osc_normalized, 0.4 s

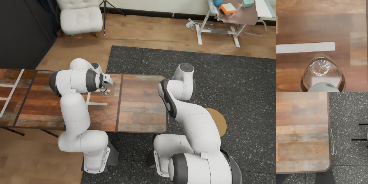R 326 -253 446, -2 2 -100, -4 -100 -2, 78. L 510 289 181, 1 -1 -100, -2 -100 1, 33. Camera -142 -31 1355, 46 1 -89, 4 -100 2

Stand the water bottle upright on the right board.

[0.000, 0.000, 0.000, 0.000, 0.000, 0.000, -1.00, 0.003, 0.000, -0.002, 0.000, 0.000, 0.000, 0.30]
